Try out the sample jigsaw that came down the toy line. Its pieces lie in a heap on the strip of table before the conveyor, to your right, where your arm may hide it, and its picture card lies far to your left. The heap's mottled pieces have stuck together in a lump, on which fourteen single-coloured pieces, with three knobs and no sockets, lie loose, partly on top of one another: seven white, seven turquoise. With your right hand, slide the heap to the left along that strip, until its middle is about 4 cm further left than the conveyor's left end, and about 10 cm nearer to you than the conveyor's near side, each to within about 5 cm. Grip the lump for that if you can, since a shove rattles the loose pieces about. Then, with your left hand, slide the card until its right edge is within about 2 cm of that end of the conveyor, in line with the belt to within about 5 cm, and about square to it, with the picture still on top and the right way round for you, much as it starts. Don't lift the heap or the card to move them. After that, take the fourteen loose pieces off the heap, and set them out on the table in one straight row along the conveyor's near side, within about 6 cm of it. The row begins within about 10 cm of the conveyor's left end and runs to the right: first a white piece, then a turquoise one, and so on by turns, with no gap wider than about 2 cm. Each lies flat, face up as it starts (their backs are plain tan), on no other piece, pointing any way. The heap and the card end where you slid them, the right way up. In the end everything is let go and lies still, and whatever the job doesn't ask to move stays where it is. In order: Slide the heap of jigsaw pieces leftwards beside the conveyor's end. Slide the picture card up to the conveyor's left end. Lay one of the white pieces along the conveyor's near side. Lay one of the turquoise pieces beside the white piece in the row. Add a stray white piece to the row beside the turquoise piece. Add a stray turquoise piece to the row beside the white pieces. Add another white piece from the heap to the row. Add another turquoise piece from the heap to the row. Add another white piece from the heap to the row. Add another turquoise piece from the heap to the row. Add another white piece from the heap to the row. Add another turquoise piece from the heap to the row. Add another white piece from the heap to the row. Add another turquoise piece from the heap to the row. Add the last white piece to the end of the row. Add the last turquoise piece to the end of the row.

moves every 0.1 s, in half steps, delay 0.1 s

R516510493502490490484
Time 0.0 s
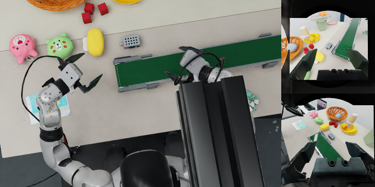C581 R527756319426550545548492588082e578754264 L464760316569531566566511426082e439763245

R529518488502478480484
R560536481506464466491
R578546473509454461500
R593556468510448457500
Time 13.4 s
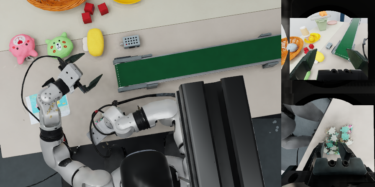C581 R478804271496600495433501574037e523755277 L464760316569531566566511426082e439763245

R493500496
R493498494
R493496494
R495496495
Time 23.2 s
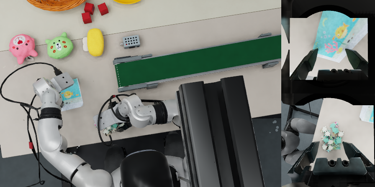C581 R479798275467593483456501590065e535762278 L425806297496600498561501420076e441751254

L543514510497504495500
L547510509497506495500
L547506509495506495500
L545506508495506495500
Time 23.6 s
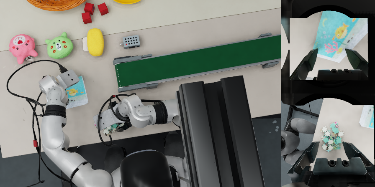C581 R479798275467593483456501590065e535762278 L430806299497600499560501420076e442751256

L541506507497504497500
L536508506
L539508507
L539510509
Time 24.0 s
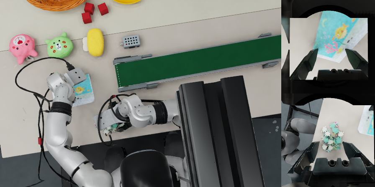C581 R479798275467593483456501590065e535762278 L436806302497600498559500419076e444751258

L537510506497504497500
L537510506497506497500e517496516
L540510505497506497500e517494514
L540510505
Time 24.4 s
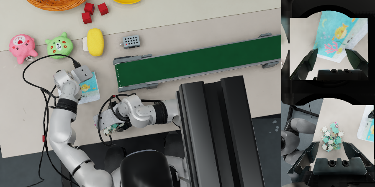C581 R479798275467593483456501590065e535762278 L441806304497600498558500418076e447751260

L538510503
L540510505
L542512503
L540512503497504497500
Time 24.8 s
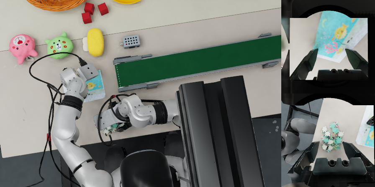C581 R479798275467593483456501590065e535762278 L446806306497600498558500418076e450750262

L540512503497504497500
L542512503497506497500
L541512501497504497500
L537510498497504497500
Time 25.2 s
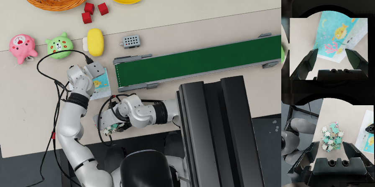C581 R479798275467593483456501590065e535762278 L451806308497600499557501418076e453750264

L531508497497504497500
L530510496495504497500
L529510498495504497500
L527510498
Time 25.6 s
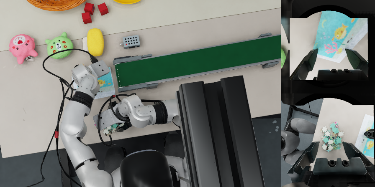C581 R479798275467593483456501590065e535762278 L455806309497600499556501417076e455751265

L525508498
L525506498
L519506496
L513506495
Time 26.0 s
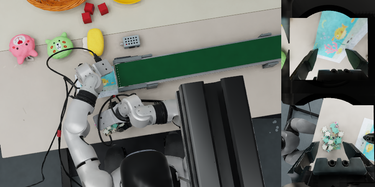C581 R479798275467593483456501590065e535762278 L457806309497600499556501417076e457751266

L512506494
L512506494
L500500500500500500500
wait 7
L500492500
L502484500
L489452493506496493500
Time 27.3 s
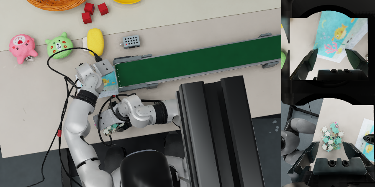C581 R479798275467593483456501590065e535762278 L458806309497600498556500417076e456750266

L474422488516492485500
L456404476524488475500
L456400467530490466500
L449404464533488462500
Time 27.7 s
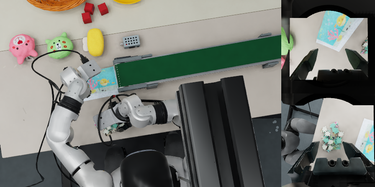C581 R479798275467593483456501590065e535762278 L449793305505600507562502422076e445744259

L451408464536490461500
L449414470538490461500e453468401
L443418471539490462500e466470406
L450434476539490462500
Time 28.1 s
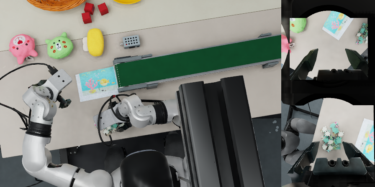C581 R479798275467593483456501590065e535762278 L435779296523594526571502430076e432739241

L455448480539488462500
L471454493536490467500
L480460499531490474500
L490472506522496484500
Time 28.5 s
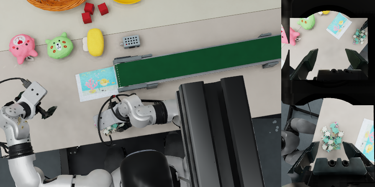C581 R479798275467593483456501590065e535762278 L427773291538581544577498436076e430736229

L493482505512496492500
L497486505509498498500
L497488503
L497490503
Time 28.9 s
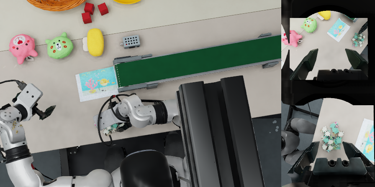C581 R479798275467593483456501590065e535762278 L426771291541577549578498437076e429736227

L497490503
L498494502
L498496502
hold
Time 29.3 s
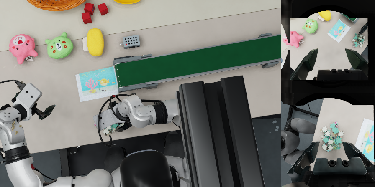C581 R479798275467593483456501590065e535762278 L426770291541576550578499437076e429736227

hold
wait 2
R486504507503502488495
R475508513505504477495
R463516526511508461495
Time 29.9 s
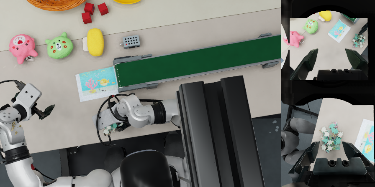C581 R477798275470594484456501590062e532760277 L426770291541576551578500437076e429736227

R462524532511512451495
R471524530510512455495
R487520528509514461495
R501514521505510477495
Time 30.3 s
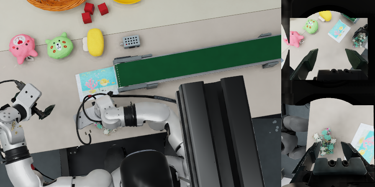C581 R469800278493599491459505591055e515752274 L426770291541576551578500437076e429736227

R505508515503506488495
R506504510501504496495
R503500505500502498495
R502500502502500498495
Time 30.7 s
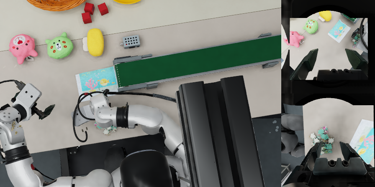C581 R469801280499600492462507592048e510750270 L426770292541576551578500437076e429736227

R502500502502500498495
R502500502502500500495
R502498502500500500495
R500498502500500500495
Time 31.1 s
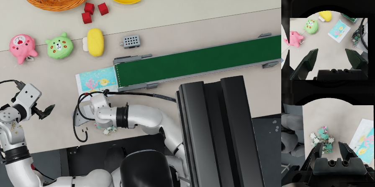C581 R469801280500600493462507592041e510750270 L426770292541576551578500437076e429736227

R502500502500500500495
R502502502500500500495
R500500500500500500495
R500500500500500500495
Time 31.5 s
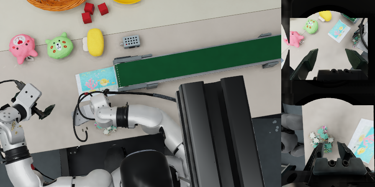C581 R469801280500600493462506592034e510750271 L426770292541576551578500437076e429736227

R500502500500500500495
hold
hold
hold
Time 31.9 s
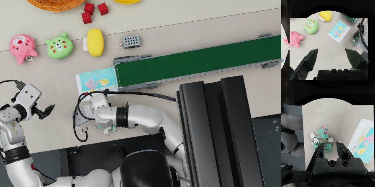C581 R469801280500600493462506592029e511750271 L426770292541576551578500437076e429736227

hold
R500510498
R500522498
R500522500
R500514502
R500506502
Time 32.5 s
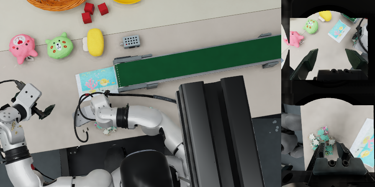C581 R469804279500600492462508592029e510751270 L426770292541576551578500437076e429736227

hold
hold
hold
R498500502502500500495
R500500502502500500495
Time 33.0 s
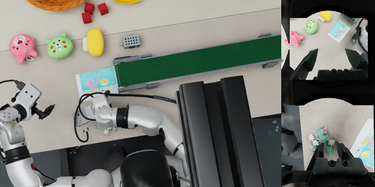C581 R469805280500600492462507592028e510752270 L426770292541576551578500437076e429736227

R500500502502500500494
R500498502500500500494
R500498502500500500494
R500498502500500500494
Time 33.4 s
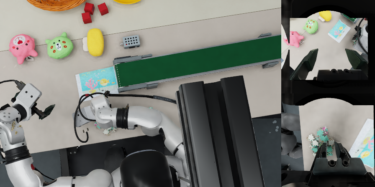C581 R469805280500600493462507592019e510752270 L426770292541576551578500437076e429736227

R500498502500500500494
R500498502500500500494
R500494500500500500495
R500490500500500500495
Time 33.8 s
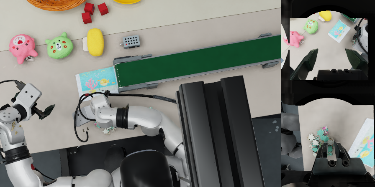C581 R469805280500600493462506592017e510752270 L426770292541576551578500437076e429736227

R500490498500500500507
R500494498
hold
hold
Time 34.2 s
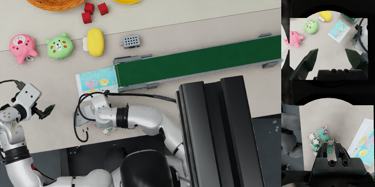C581 R469804280500600494462506592017e511751270 L426770292541576551578500437076e429736227

hold
R504488501
R508478502
R539478517502500500500
R569486530504500499500
